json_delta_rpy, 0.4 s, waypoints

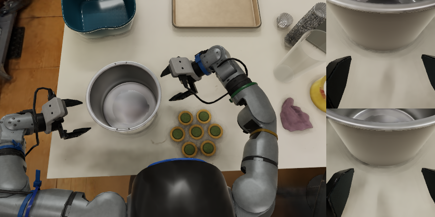R 325 -15 76, -17 79 -59, 98 21 -1, 81. L 257 245 77, 24 -77 -60, -95 -30 0, 82. Camera 79 24 665, 29 -3 -96, -10 -100 0

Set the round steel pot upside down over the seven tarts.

{"right": {"position": {"x": -2.0, "y": -0.6, "z": -3.1}, "rotation": {"roll": -0.4, "pitch": 0.6, "yaw": -0.1}, "grip": 1.00}}
